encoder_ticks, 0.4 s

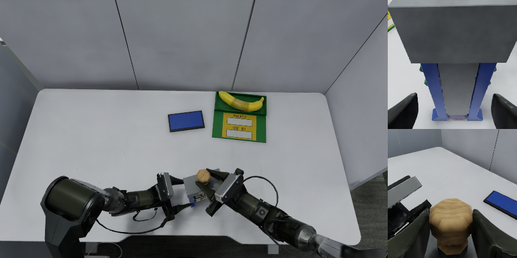R joints 46 85 -27 -11 -35 4, 254 -9 202, 58 76 -29, 80 -60 4, 38. L joints -22 111 -25 53 -57 -5, 243 44 63, 27 -83 -48, -95 -30 -2, 71. Camera 17 27 952, 46 0 -89, 3 -100 2
2574,3010,1746,1920,1644,2093,38,1802,3309,1763,2656,1404,1987,71

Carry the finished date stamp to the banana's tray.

2574,3010,1746,1920,1644,2092,0,1859,3236,1800,2739,1418,1937,72
